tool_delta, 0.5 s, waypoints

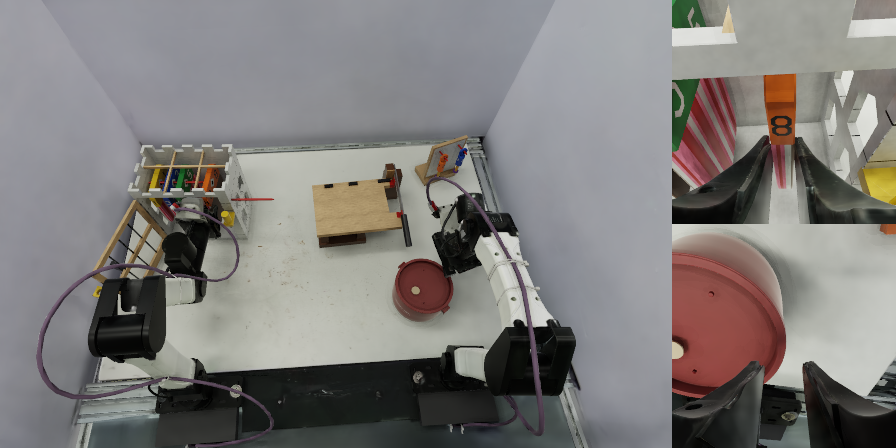R 283 851 349, -3 98 21, 96 -3 28, 27. L -344 842 524, 5 0 100, 100 0 -5, 14. Camera 995, -1 87 49, 100 1 0

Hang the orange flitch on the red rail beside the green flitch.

R500500500500500500501 L503501504499501500486
